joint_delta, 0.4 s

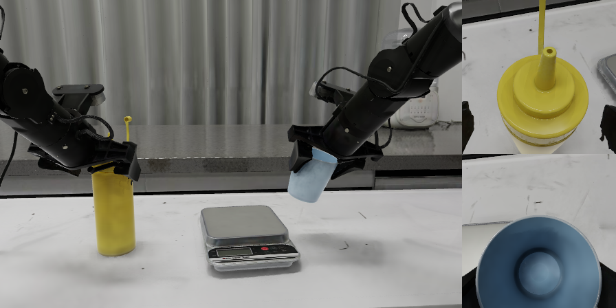R joints 24 75 -37 0 10 20, 316 -148 136, 63 31 -71, 20 -95 -24, 71. L joints -17 63 -24 4 3 -7, 284 199 142, 75 -22 -62, -29 -96 -1, 98. Camera -285 19 291, 98 -4 -21, -4 -100 0

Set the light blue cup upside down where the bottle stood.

R542499525566384595495 L505326484466668513501
